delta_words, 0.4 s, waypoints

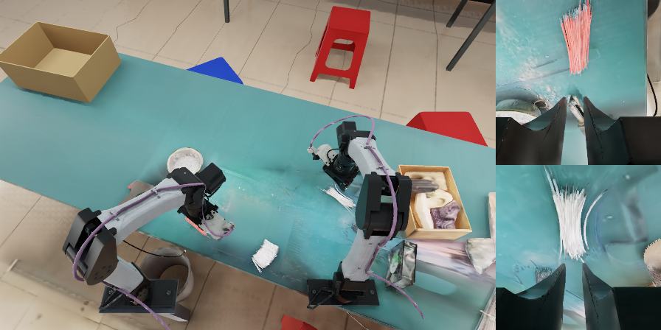R 332 904 470, 0 100 3, 70 -2 72, 16. L -176 872 360, 0 100 2, -62 2 -78, 17. Camera 978, 0 85 53, 100 0 0

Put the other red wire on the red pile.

R right 0 tipaway 0 open 1 L right 4 up 8 away 4 tipright 1 open 1
